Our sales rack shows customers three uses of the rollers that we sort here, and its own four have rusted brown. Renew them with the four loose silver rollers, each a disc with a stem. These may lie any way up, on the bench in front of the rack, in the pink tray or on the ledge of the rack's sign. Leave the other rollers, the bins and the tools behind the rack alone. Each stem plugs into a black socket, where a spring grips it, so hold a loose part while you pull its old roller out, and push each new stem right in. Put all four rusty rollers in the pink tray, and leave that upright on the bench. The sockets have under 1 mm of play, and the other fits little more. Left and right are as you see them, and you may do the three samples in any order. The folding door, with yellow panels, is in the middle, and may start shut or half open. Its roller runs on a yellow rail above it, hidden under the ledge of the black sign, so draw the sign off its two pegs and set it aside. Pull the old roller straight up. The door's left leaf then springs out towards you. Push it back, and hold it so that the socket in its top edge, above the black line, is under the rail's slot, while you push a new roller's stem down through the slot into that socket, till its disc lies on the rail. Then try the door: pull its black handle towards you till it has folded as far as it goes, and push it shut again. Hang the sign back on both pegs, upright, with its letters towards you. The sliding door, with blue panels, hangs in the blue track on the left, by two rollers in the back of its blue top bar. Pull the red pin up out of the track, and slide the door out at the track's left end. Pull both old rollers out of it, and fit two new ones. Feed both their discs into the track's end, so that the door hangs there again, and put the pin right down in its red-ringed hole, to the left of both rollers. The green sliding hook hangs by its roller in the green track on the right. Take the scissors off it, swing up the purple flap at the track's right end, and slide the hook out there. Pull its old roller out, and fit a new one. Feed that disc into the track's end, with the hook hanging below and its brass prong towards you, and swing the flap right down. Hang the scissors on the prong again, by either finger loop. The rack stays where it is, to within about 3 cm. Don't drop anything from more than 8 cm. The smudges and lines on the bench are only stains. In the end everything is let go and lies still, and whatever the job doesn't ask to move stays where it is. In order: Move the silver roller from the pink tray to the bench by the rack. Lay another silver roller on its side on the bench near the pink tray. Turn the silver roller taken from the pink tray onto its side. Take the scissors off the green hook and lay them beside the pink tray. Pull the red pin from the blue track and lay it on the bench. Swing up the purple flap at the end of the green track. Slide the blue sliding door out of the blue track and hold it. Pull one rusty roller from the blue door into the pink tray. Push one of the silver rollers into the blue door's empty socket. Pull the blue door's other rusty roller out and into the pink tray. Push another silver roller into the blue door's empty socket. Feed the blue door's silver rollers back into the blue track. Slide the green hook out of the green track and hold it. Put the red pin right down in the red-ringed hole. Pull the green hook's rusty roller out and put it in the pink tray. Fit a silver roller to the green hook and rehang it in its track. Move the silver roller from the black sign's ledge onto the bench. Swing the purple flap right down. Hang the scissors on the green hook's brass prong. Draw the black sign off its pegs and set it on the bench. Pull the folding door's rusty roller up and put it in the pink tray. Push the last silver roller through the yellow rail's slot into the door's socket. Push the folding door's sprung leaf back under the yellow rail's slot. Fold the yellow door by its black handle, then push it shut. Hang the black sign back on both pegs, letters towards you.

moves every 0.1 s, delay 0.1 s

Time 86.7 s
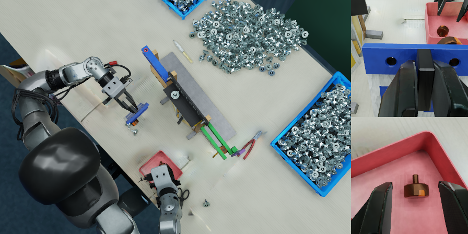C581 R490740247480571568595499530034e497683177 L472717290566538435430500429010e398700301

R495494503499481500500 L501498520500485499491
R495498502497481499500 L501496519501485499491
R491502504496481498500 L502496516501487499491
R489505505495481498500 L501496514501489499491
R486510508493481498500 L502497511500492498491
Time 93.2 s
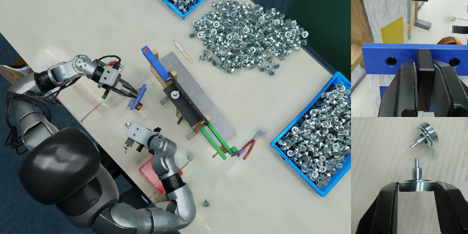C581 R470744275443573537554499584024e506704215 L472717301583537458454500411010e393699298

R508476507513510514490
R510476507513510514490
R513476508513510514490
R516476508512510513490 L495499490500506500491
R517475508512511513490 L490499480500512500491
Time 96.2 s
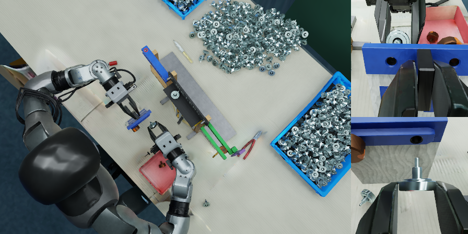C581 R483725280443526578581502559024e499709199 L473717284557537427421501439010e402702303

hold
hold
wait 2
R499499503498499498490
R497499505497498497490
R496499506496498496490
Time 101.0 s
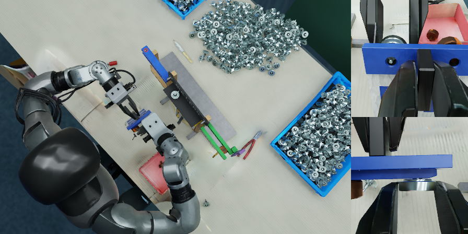C581 R480723284451560563580502560024e509700213 L473718284557538427421501438010e402702302

R499497502503499500490
R499497501
R499498501
R499497501
R499497501
R499498501
R499497501
R499497501
R499498502
R499498502
R499498502
R498498501
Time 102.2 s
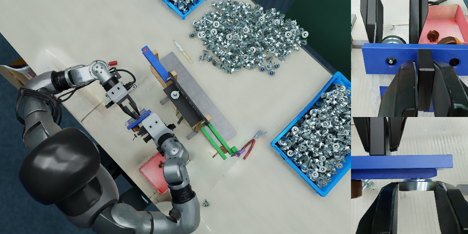C581 R480722284451559564580501560024e509700212 L473718284557537427421500438010e402702302

R498497502
R498497501502499501514
R498498501501499501513
R499498501501499500510
L501502503
L501502503
R500498501 L500502503
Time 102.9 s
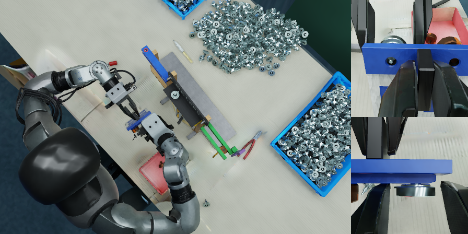C581 R480722284450558564579501561035e509700212 L473717283557536426420501439010e402702302

R500498501 L500502503
R508493491 L500502503
R516489481 L500502503
R513489485 L500502503
R500490485505500504500 L500502503
R491492483507500507500 L500502503
R491493483507500506500 L500502502
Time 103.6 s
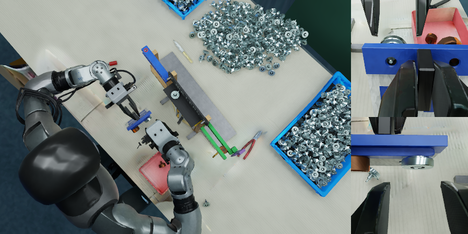C581 R483720278449556565579501561035e509698205 L473717283557536426421501439010e402702302

R490492490507500504500 L500501501
R489495494506500502500
R489498495505501502500
R491499496504501501500
R494500496
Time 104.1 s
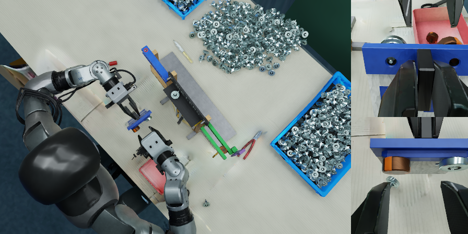C581 R477718273445546570579501561035e505700197 L473717284557537427421500439010e402702302

R495500497502500500500
R495501497502501501500
R496502497
R495502496502501501500
R497501498
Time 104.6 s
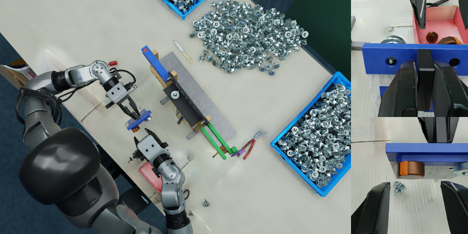C581 R474718272445543571579500561035e503701195 L473717283557537427421500439010e402702302

R498501499
hold
R500501499
R500502498
R500502498
R500502499
R500502499
R500502498
R501502498
R501502499
R501502499
R501502498
R501502498
R501502499
R501502499
R501502499
R501502499
R501502499
R501502498
R501502499
R500502499
R500502499
R500502499
R500502499
R501502499
R498504503498500499500
R496506506497500498500
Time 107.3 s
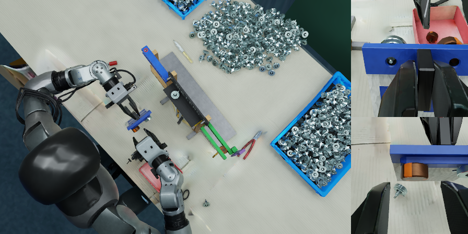C581 R474718272445543572579499561035e503702195 L473717284557537427421500439010e402702302

R496507505497500498500
R496507503
R496506504
R496505505
R497505505
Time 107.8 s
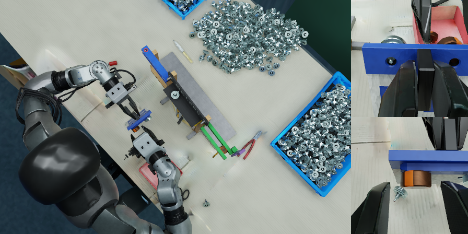C581 R472720275445545571579499561035e503704198 L473717284557537427421500439010e402702302

R497506505
R497505504
R499504502
R500502501
R501501501499500500465
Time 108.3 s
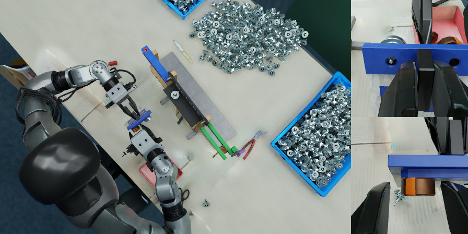C581 R470721276445545571579500561035e503705200 L473717284557537427421501439010e402702302

R501501501499500500465
R500501500499500500477
R500501500499500500477
R500501500499500500477
hold
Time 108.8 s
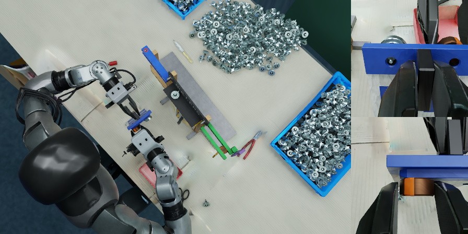C581 R471721277446545571579499561024e503705200 L473718284557537427421501438010e402702302

hold
hold
hold
R504503496 L499499502
R507505492 L497499503
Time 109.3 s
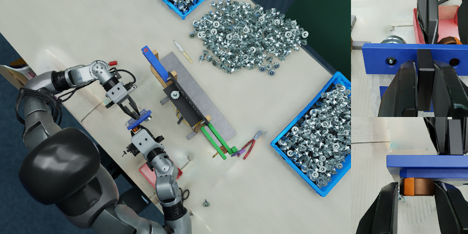C581 R471722276445546570579500561024e503704199 L473718284557537427421500439010e402702302

R510507489 L497498505
R511506489 L497497506
R514505482499500496490 L499498503
R519508474494500493490 L499499502
R519508473493500492490
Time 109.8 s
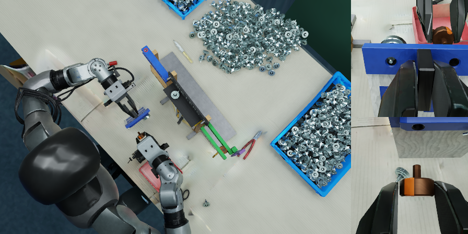C581 R477727268448552568580502560024e502700192 L472717285557538427421501439010e401701303

R516507473493500492490
R516509470492500492490
R515509472492500492490
R516509472493499492490
R516511471492499491490
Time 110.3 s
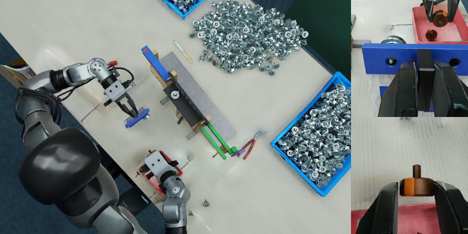C581 R484732254455567559581502559024e501690183 L472717285557537427421501439010e401701303

R516511473492500492490
R517512474492500491490
R518514475492500491490
R517514477492499491490
R512508485495499494490
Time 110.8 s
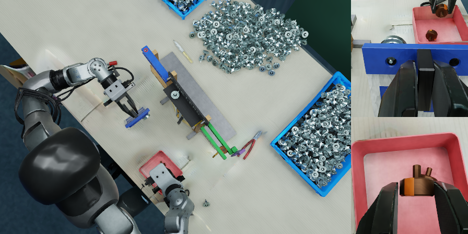C581 R490739242464580549582501558024e499683178 L472717285557537427421501439010e401701302

R506511492498499497490
R502514497
R500516498
R500511497
R499509497
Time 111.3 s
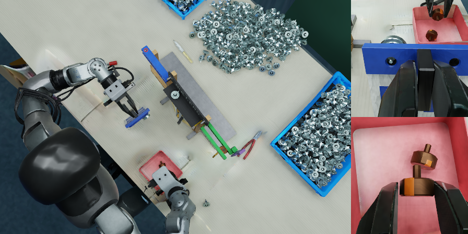C581 R492743241467581548582499558024e498684178 L472717285557537427421501439010e401701302

R499509497
R499509497
R500508497
R499507498
R499507498
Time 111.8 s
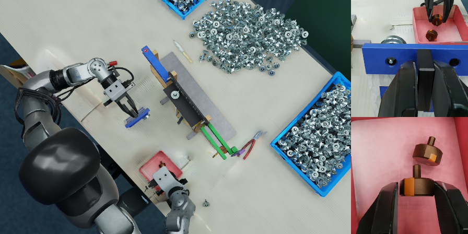C581 R492747240467581548582500558024e498687179 L472717285557537427421501439010e401701302

R499507498
R499505498
R499503498
R499501498499499500514
R499501498500499500509
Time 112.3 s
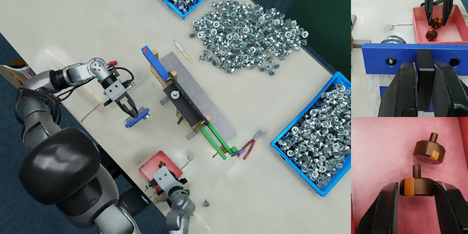C581 R492749240467581548582500558025e498688179 L472717285557537427421501439010e401701302

R499500498500499500506
R499501498
R499501498
R499501498
R499501498
R499501498
R499500498
R499500498
R499500498
R499500498
R499500498
R499500498
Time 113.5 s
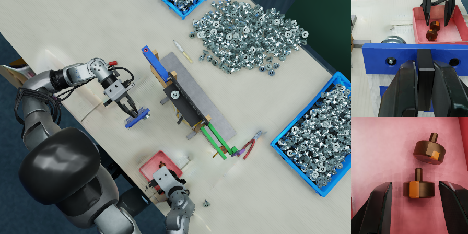C581 R492749240466581548581500558032e498688179 L472717285557537427421501439010e401701302

hold
hold
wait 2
R500482500
R500464500
R508467498494505501506
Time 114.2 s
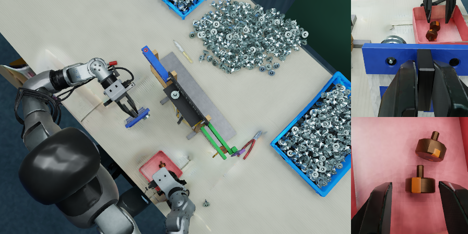C581 R492746239467582546581499559032e498686179 L472717285557537427421501439010e401701302

R516478498489509501506
R527494490486512500500
R532504482486513500500
R531508481488512499500
R533509481489511497500
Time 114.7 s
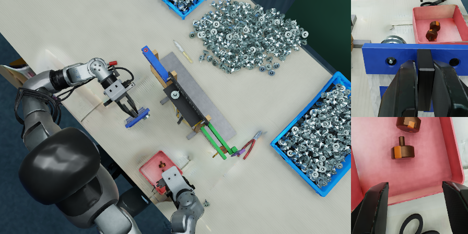C581 R502740234473590535588508547037e501677180 L472717285557537427421501439010e401701302

R533510478489511497500
R534511477489510496500
R535510475488511495500
R534509475488511494500
R528508478489510495500
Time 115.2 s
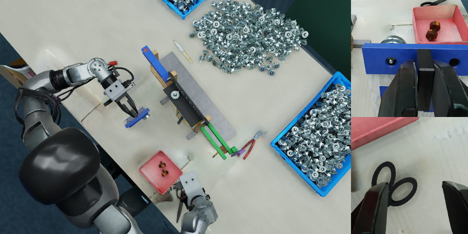C581 R514743226481595525593510535037e502677181 L472717285557537427421501439010e401701302

R524506480490509494500
R520504481491509494500
R518503482491508494500
R517501486493507494500
R515500488493506494500
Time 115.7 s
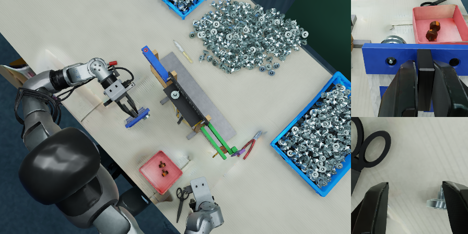C581 R521746219489599513597508523037e503677182 L472717285557537427421501439010e401701302

R512499489494506494500
R512498491494505494500
R510498492495505495500
R509499492495504495500
R508499492495504496500
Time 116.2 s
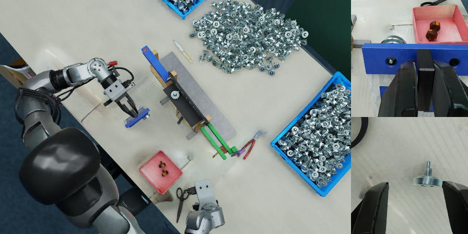C581 R525746215496600505599503515038e503677183 L472717285557537427421501439010e401701302

R508498494496504496500
R507499496498503497500
R505500497
R504499499
R504499499
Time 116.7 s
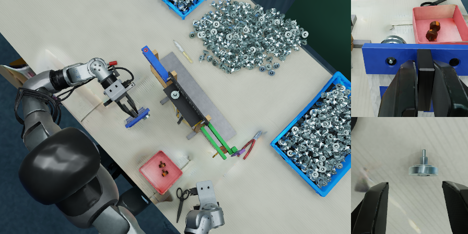C581 R526745213499600502599501513038e503677183 L472717285557537427421501439010e401701302

R504499499
R504499499
R504499500
R504498500
R504498500
R504498500
R504499500
R505499500
R504499500
R504499500
R504499500
R504499500
R504499500
R503499500
R503499499
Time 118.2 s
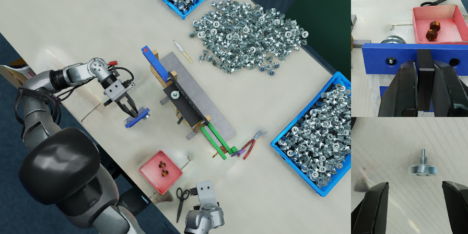C581 R526745213499600502599501513038e503678183 L472717285557537427421501439010e401701302

R502499500
R502499500
R502499500
R502499500
R502499499
R502499500
R503505499501502500500
R504510499
R505512498502502499500
R505511497
R505508498501502499500
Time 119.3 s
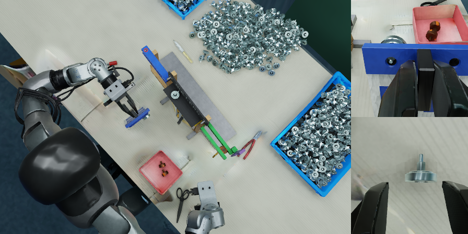C581 R527748213499600504599501511038e503680183 L472717285557537427421501439010e401701302

R504506499
R503505499
R502506499
R502507499
R502505499
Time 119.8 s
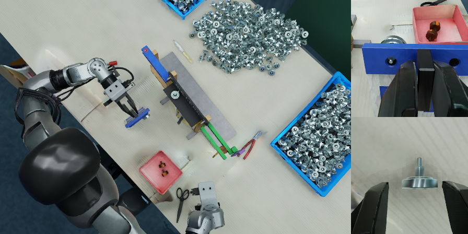C581 R527752213499600505600501509038e503682183 L472717285557537427421501439010e401701302

R503503500
R503501500
R502500500500500499462
R501500499500500500462
R501500499500500500477
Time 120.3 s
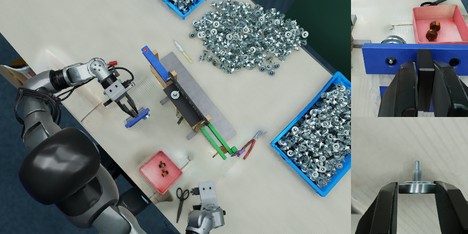C581 R528753213499600505600500509024e503683183 L472717285557537427421501439010e401701302

R502500499500500500477
R502500499499500499477
hold
hold
hold
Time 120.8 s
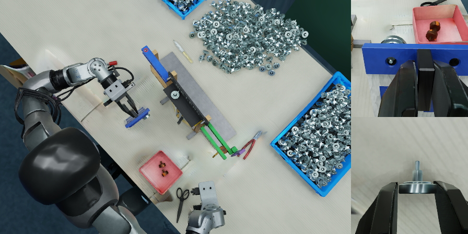C581 R528753213500600505600500509024e503683184 L472717285557537427421501439010e401701302

hold
hold
hold
R500489499
R500478499
R497476507508498505490
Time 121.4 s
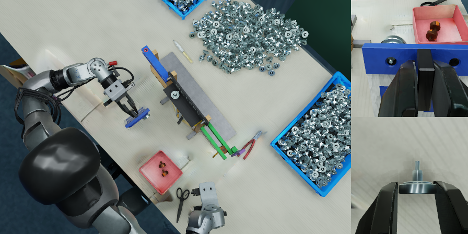C581 R529751212501600503600499509024e503682183 L472717285557537427421501439010e401701302

R495481516515495510490
R493483523520493512490
R494482525521493511490
R489482527522492511490
R487482529522492510490
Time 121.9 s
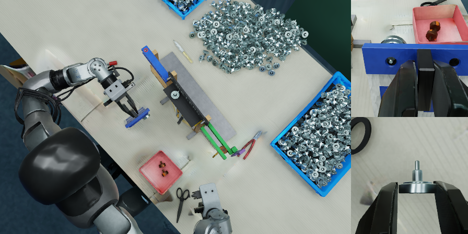C581 R525744217485596522598511518024e502677181 L472717285557537427421501439010e401701302

R481482532522493510490
R478482534522493509490
R474483535521494508490
R472483536521494507490
R477486529517495506490e495513496
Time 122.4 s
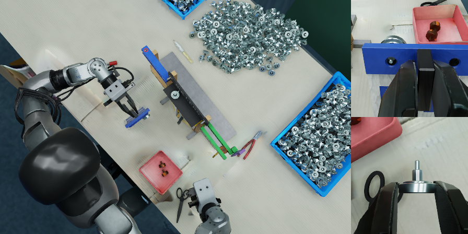C581 R515737231468581549593517533024e500680179 L472717285557537427421501439010e401701302

R477487528515496505490e495514497
R475487528515495504490
R474487529515495503490
R472488530515495504490
R469488531515495504490
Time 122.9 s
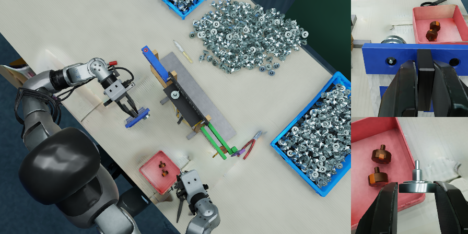C581 R506734242460568561590515542024e498685178 L472717285557537427421501439010e401701302

R467489530515495505490
R476492520510497504490
R476492520510497504490
R473492523512496504490
R468491528514495505490
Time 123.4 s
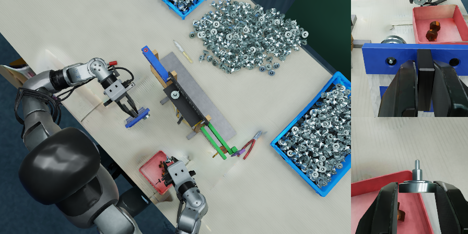C581 R495730253454554570587511549024e497692180 L472717285557537427421501439010e401701302

R477494518510496503490
R476493518510496503490
R474492521512495504490
R471491523513495504490e493525513
R478494516509496503490
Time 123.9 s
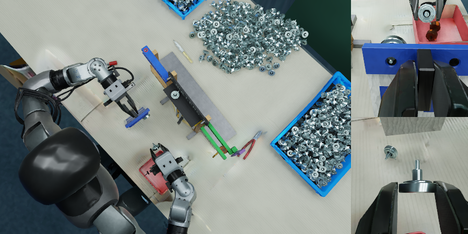C581 R483727265447537576583506555024e496701184 L472717285557537427421501439010e401701302

R482495513508497503490
R484494511508496503490
R485494511508497503490
R488495509506497502490
R489495507505498503490
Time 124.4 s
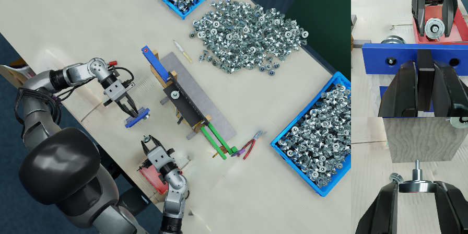C581 R478727270443528577581502559024e494707188 L472717285557537427421501439010e401701302

R490495506505498503490
R491495505505498502490
R491495506505498502490
R491494506505498502490
R492495505504498502490
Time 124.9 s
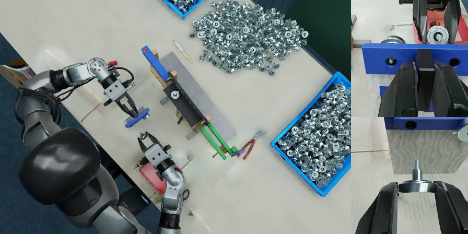C581 R475726272442523578580500560024e493709190 L472717285557537427421501439010e401701302

R494495502503499502490
R495496501502499502490
R496495501
R496495500
R496495500
R495495500
R496495500
R496495500
R495495500
R495495500
R496495500
R496495500
R496495500
R496495500
R496495500
R496496500
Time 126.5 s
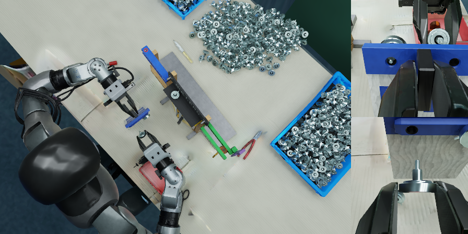C581 R475726273441522578580500560024e493710191 L472717285557537427421501439010e401701302

R496497500
R497498500
R498499500
hold
hold
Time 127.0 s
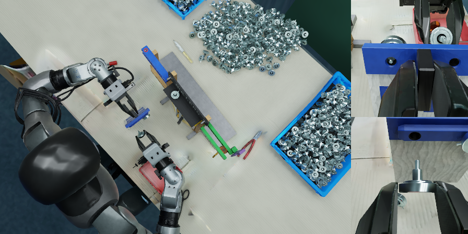C581 R474725273441521578579500561024e493710191 L472717285557537427421501439010e401701302

R496498503
R494498506499500500490
R495498506
R495499505
R495499505498500499490
R495498506
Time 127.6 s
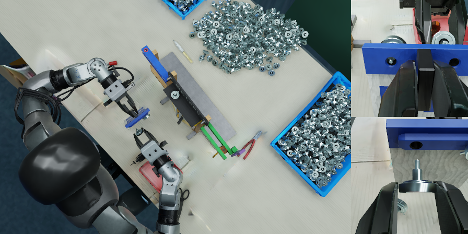C581 R472724275441522578579500561024e493711193 L472717285557537427421501439010e401701302

R496499505
R497499504
R497499503
R497498503
R497498503
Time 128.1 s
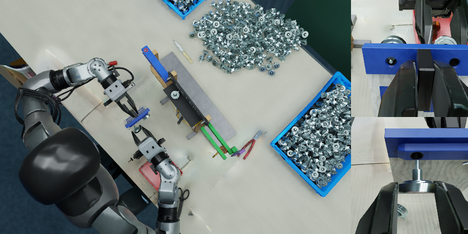C581 R471724277441523577579501561024e494711194 L472717285557537427421501439010e401701302

R498499503
R499499502
hold
hold
hold
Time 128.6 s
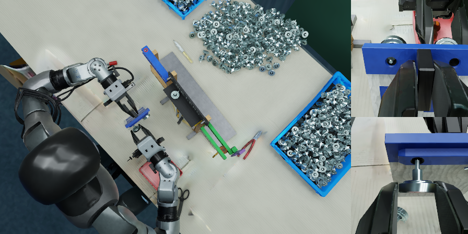C581 R470724277441523577579501561024e494711195 L472717285557537427421501439010e401701302

hold
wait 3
R500500500499501500490
hold
R499500500
R499499500
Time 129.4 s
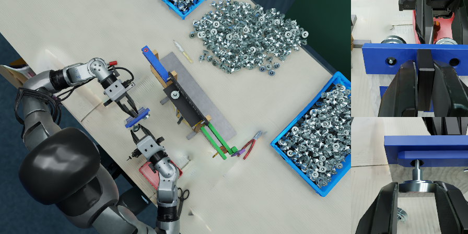C581 R470723278441524577580501560024e494711195 L472717285557537427421501439010e401701302

R499498500
R499497501
R499497501
R499497502
R498498502
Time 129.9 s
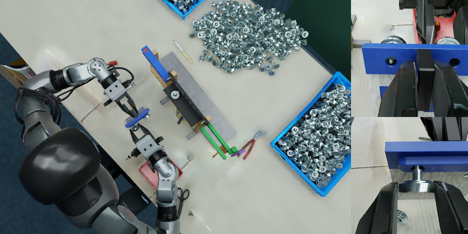C581 R470722278442524577580501560024e495711196 L472717285557537427421501439010e401701302

R498498503
R498499502496500497490
R499499501491500493490
R498498501488500491490
R497499501487501491490
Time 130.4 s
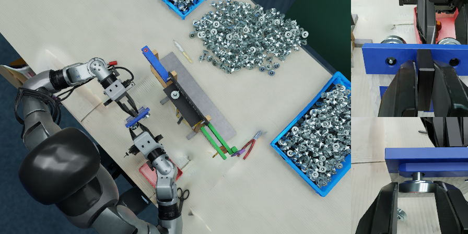C581 R469722279443533575580500560024e497710199 L472717285557537427421501438010e401701303

R497498501488501491490 L500501497
R498497500488501492490 L500501496
R498496500492501495490 L500501496
R498494501 L500501495
R498494502 L501500496
